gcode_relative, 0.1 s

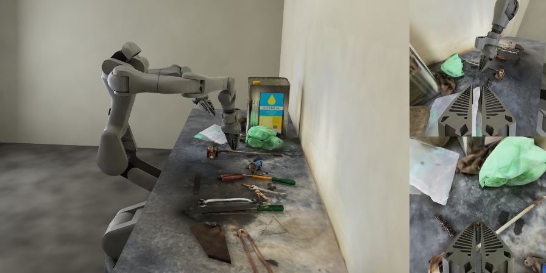R 501 180 41, 12 28 -95, 92 -39 0, 10. L 359 368 172, 56 -59 -58, -73 -69 0, 26. Camera 546 -1764 811, -10 93 -34, 99 11 0

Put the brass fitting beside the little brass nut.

T1 G91 G1 X-0.5 Y-0.2 Z-4.5 A0.0 B0.0 C0.0 S0.0
T2 G91 G1 X0.0 Y0.0 Z0.0 A0.0 B0.0 C0.0 S26.3
